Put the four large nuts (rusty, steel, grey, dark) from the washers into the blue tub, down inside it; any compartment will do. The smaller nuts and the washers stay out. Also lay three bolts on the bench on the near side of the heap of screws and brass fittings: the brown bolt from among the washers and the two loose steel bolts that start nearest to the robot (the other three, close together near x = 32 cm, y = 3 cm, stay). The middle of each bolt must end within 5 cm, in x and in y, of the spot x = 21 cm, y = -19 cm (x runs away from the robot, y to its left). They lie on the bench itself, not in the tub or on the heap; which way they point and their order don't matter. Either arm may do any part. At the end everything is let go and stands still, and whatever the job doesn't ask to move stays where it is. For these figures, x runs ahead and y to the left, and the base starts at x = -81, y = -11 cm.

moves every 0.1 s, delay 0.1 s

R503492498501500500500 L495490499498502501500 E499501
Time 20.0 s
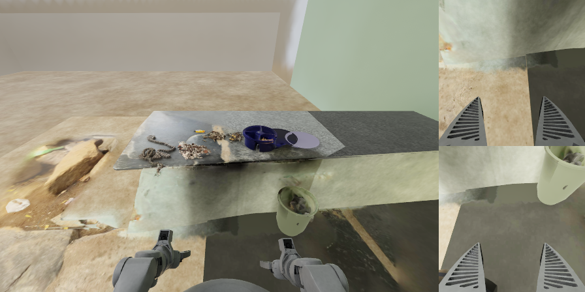C533 R563717344498589546600501503119e555609229 L452711351501585552600499501119e439609232 E500533

R505484496502500500500 L490481498496504501500
R509474492504500500500 L482466499494507502500
R512467489505500500500 L477456498491510503500
R513464487505501500500 L473451499494511503500
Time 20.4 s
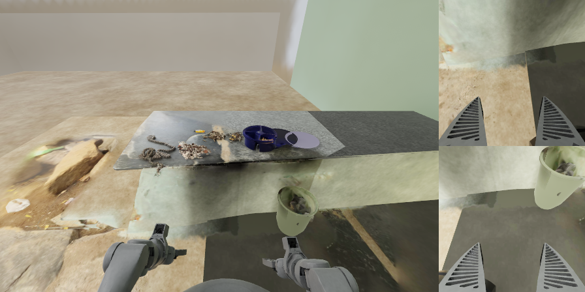C533 R566708343499586551600500503119e556608224 L448702349503589545600500494119e433607235 E500533

R507479490 L482468502495506503500
R506479490502500501500 L481470499493506504500e416449541
R509470490504500501500 L473459497489508506500e407427557
R513463488505500500500 L459443494486511507500e401401570
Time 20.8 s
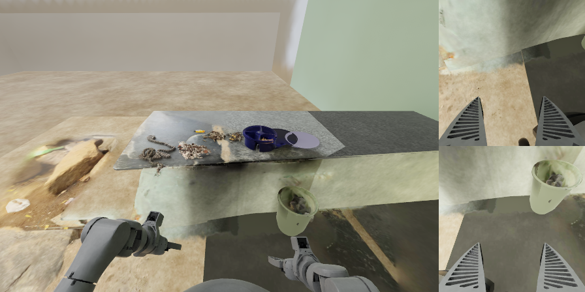C533 R570697340499583555600500502119e558606215 L445691350507591541599500484119e416600243 E500533

R511463487505500500500 L447429490484513509500e405380575
R506479491 L445436490486510509500e422389563
R501495494 L444447491488505509500e439403549
R505485494502500501500 L437441491488505509500e453403545
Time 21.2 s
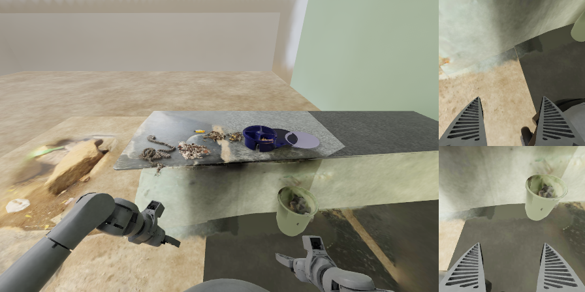C533 R574686337499580560600500502119e560603207 L444681349510594531596499472119e398582257 E500533

R505484496 L447453496491503508500e469424530
R507478493503500500500 L450450505494504508500e480428528
R508469491504500500500 L462449505493508505500
R511463489505500500500 L463441510494509504500
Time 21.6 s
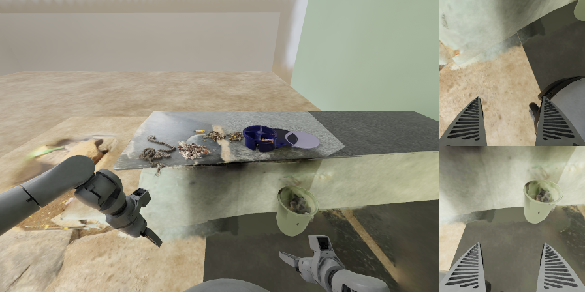C533 R576677335499578563600500502119e561601202 L430666342505599515593501463119e387555270 E500533

R511463488505500501500 L464434515495509504500
R511463488505500500500 L463429517495509505500e506405528
R510462488505500500500 L462421515493511504500e514398527
R505478492503500501500 L467431515495508504500e513416519
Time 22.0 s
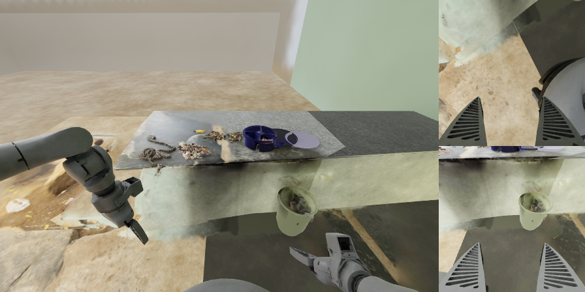C533 R582662331500573569600499501119e562596195 L423655341503600504588500453119e386532280 E500533

R500494496 L470441514498505503500e510433510
L474452514500502503500e506451503
L484464517503501502500e503470499
L495479517504500501500
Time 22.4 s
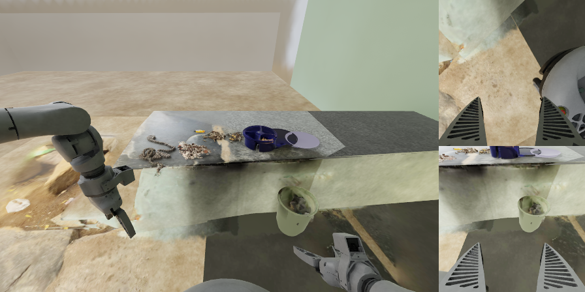C533 R583659330499572570600500501119e562594192 L415642342500600499585500448119e389516284 E500533

L500496504
hold
B505500499
B510500498
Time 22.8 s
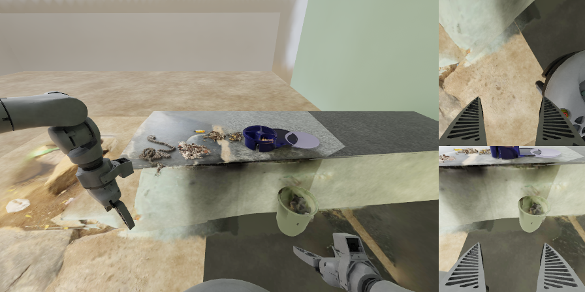C533 R582659330499571570600500501119e562594192 L415639344499600501585501448119e389514284 E500533

B515499497
B519499496
B521499495
B521499495
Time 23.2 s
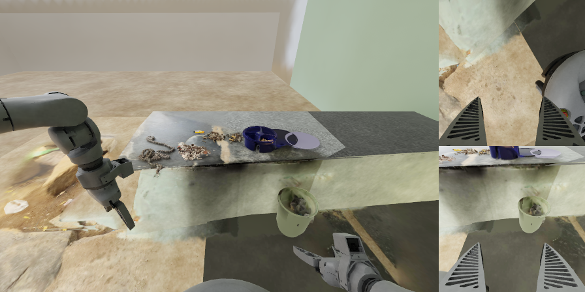C533 R581663328500571570600500500119e559598190 L414643344499600501585501447119e387518284 E500533

B521498495
B521498495
B521498495
B522498495
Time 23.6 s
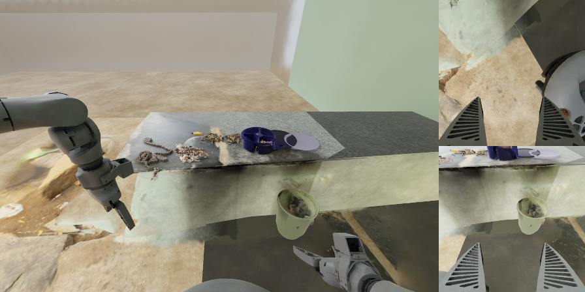C533 R580659327500571570600500500119e558595189 L412640343499600501585501447119e386515283 E500533

B522498495
B522498495
B521498495
B521498495
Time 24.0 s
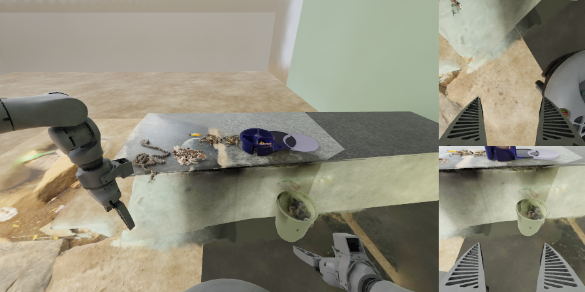C533 R581660328501571570600500499119e557595190 L413640347499600501584501446119e386515287 E500533

B521498495
B521497495
B522497495
B522497495
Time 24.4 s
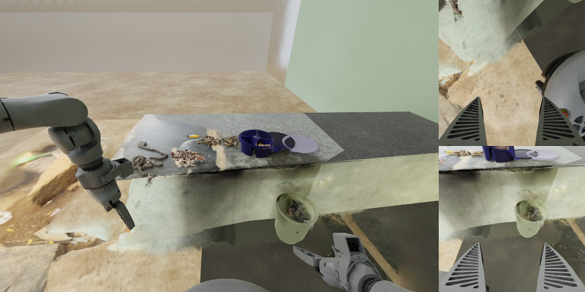C533 R584659334499571570600500501119e563594196 L416639349499600501585501447119e390514289 E500533

B522498495
B522498495
B521498495
B521498495
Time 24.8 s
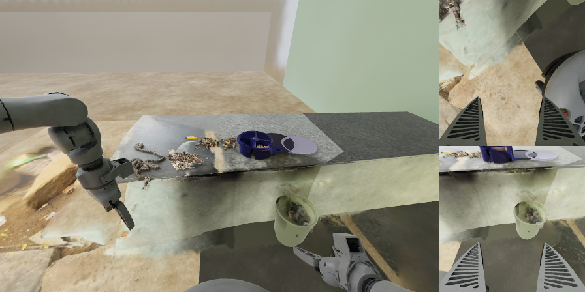C533 R581659331499571570600500501119e560595193 L413640346499600501585501448119e387514285 E500533

B521498495
B521497495
B521497495
B522497495
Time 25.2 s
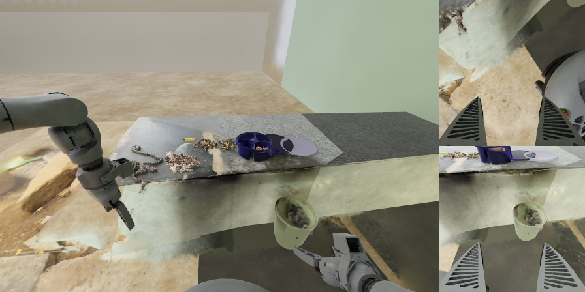C533 R580659330500571570600500500119e558595192 L413640346499600501585501447119e386515286 E500533

B522498494
B522498494
B522498495
B521498495
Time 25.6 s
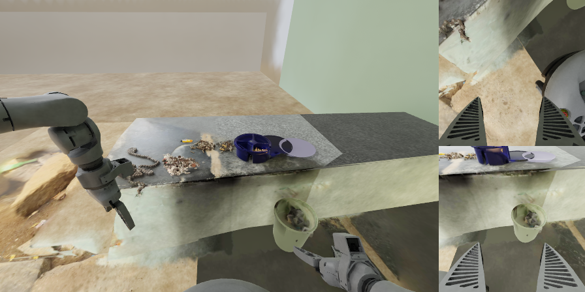C533 R582658328499571570600500501119e561593190 L414638343499600501585501448119e388513282 E500533

B521498495
B521498495
B521498495
B521497495
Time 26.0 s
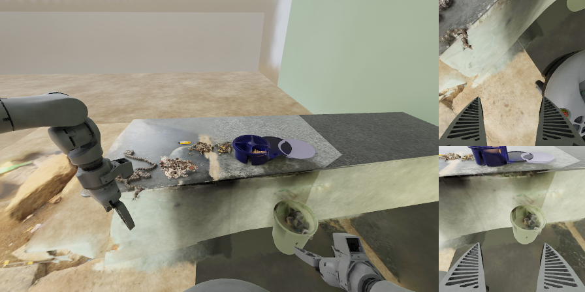C533 R580662331500571570600500500119e558598193 L412643348499600501585501447119e386517288 E500533

B522497495
B522497495
B522498495
B522498495
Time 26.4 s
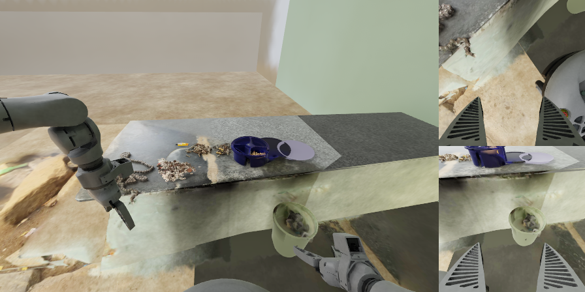C533 R583657332500571570600500500119e560593194 L415638349499600501585501447119e389512289 E500533

B521498495
B521498495
B521498495
B521498495
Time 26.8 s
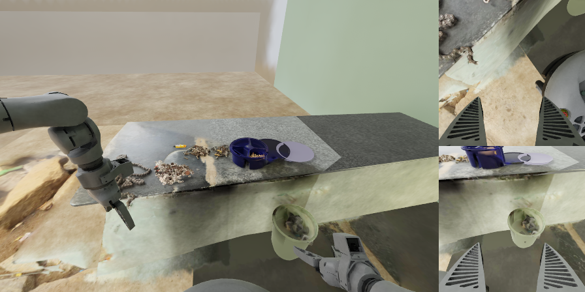C533 R581658330499571570600500501119e560594192 L414639345499600501585501448119e388513285 E500533

B522498495
B522497495
B522497495
B522497495
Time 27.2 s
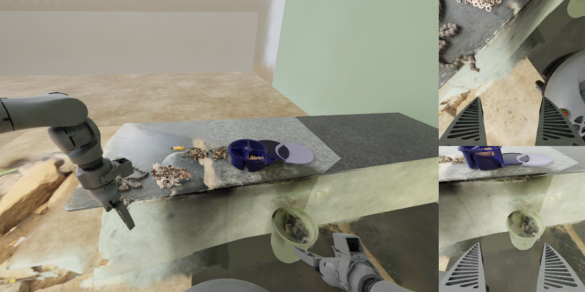C533 R579654330499571570600500500119e558590192 L412635346499600501585501447119e385509286 E500533

B521498495
B521498495
B521498495
B521498495
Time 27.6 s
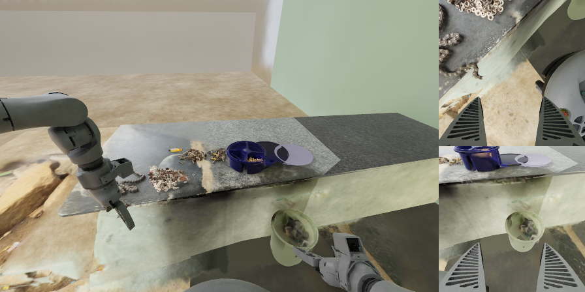C534 R580663333499571570600500501119e559599194 L413644348499600501585501448119e387518287 E500533

B522498495
B522498495
B522498495
B522498495
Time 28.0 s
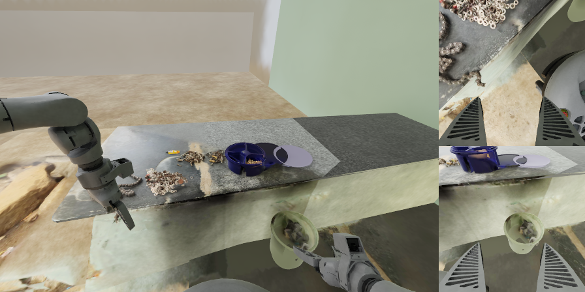C533 R584660330499571570600500501119e563596192 L416641345499600501585501448119e390515284 E500533

B521497495
B521497495
B521497495
B521498495
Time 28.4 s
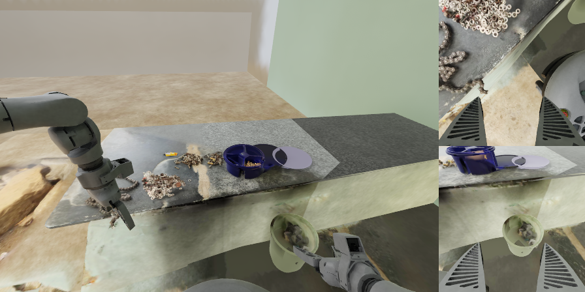C533 R581659328500571570600500500119e559595190 L413640344499600501585501447119e387515283 E500533

B522498495
B522498495
B522498495
B522498495
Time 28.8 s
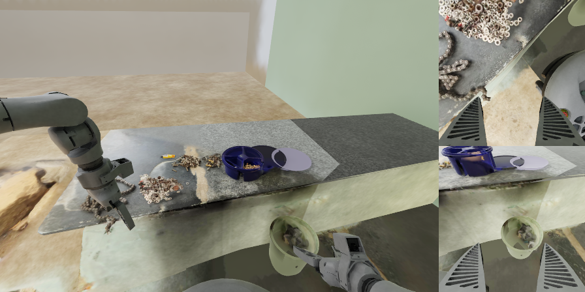C533 R580658332499571570600500500119e559593193 L413638347499600501585501447119e386513287 E500533

B522498495
B521498495
B521498495
B521498495
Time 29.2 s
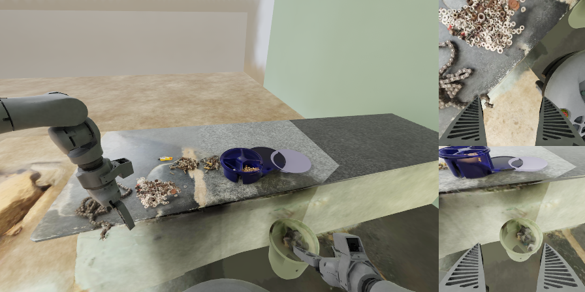C532 R580658334499571570600500501119e559594195 L413639349499600501585501447119e387514289 E500533

B521498495
B522497495
B522497495
B522497495
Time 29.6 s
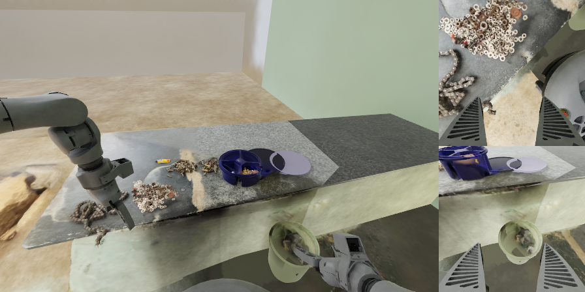C533 R581659332499571570600500501119e559594193 L413639347499600501585501447119e387514287 E500533

B522498495
B522498495
B521498495
B521498495
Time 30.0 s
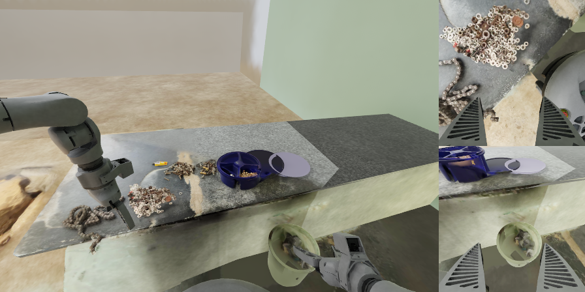C533 R581661331499571570600500502119e562596193 L413641345499600501586501448119e388516284 E500533

B521498495
B521498495
B522498495
B522498495
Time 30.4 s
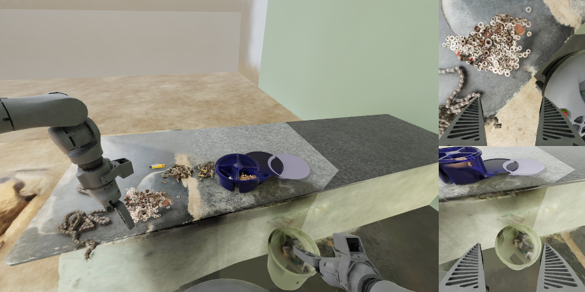C533 R582657329499571570600500501119e561592191 L414637344499600501585501448119e388512284 E500533

B522498495
B522498495
B522497495
B522497494
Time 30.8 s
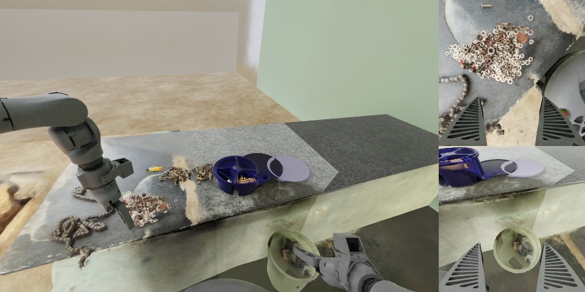C533 R583658330499571570600500501119e563593191 L416638344499600501585501448119e390513284 E500533

B522497495
B522498495
B521498495
B521498495
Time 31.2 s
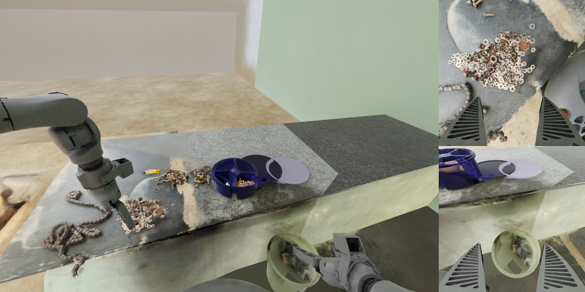C533 R583661328500571570600500500119e561596190 L416641344499600501585501447119e389516284 E500533

B521498495
B521498495
B522498495
B522498495
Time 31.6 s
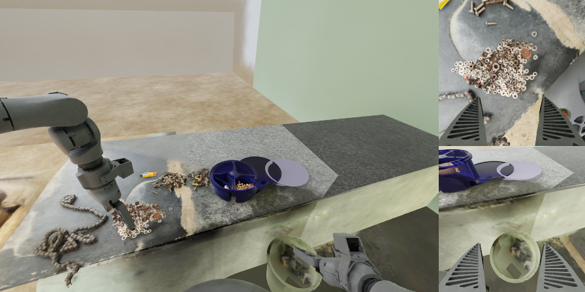C533 R581659331499571570600500500119e560594193 L414639347499600501585501447119e387514287 E500533

B522498495
B522498495
B522498495
B522498494
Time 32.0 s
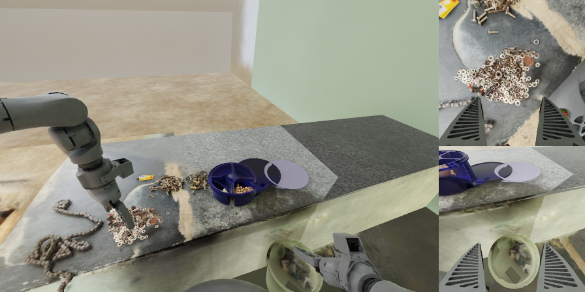C533 R578659331500571570600500499119e555594193 L411639349499600501584501446119e384514290 E500533

B522498495
B516498496
B511498498
B507498499
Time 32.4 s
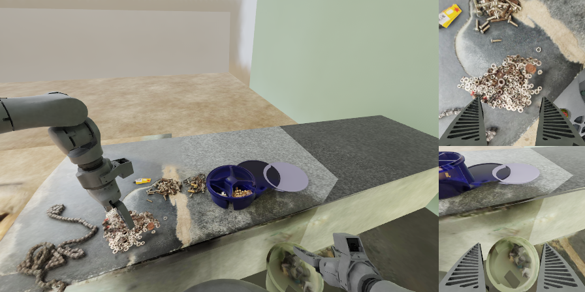C533 R579660326498571570600500502119e560595187 L412640339499600501586501448119e386515278 E500533

hold
hold
hold
hold
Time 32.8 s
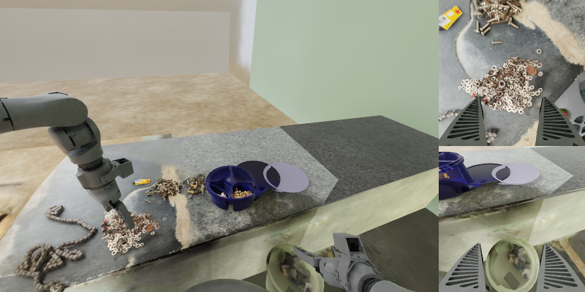C533 R579660326498571570600500502119e560595187 L412640339499600501586501449119e386515278 E500533

hold
L501501501499500499500e502500503
L505506505498499498500e508499512
L510513512497498498500e516499524
L515515522496497498500e525498534
L516517528496497498500e534499541
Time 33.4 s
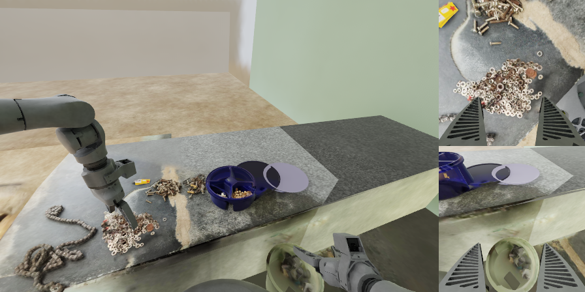C533 R579660326498571570600500502119e560595187 L413643340501600498587498450119e389515283 E500533

L514517534498497499500e540499541
L512513542500497500500e544499539
L511507550503498501500e547500536
L510502551504499502500e546501530
